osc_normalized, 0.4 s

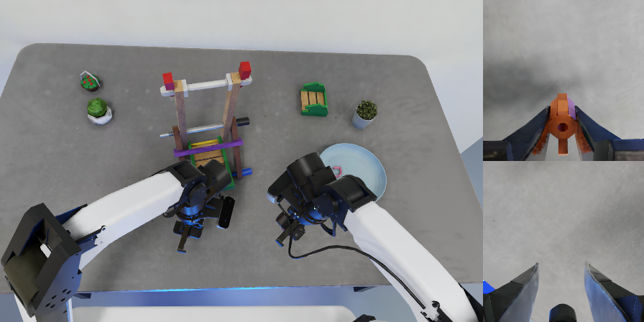R 252 -173 134, 18 10 -98, 72 -70 6, 37. L 257 54 54, -1 2 -100, -98 22 1, 21. Camera 3 -1 842, 48 -7 -88, -1 -100 8

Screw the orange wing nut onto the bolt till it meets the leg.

[0.186, 0.092, 0.034, -0.091, -0.217, 0.189, -0.07, 0.074, 0.074, 0.040, -0.240, 0.002, 0.201, 1.00]
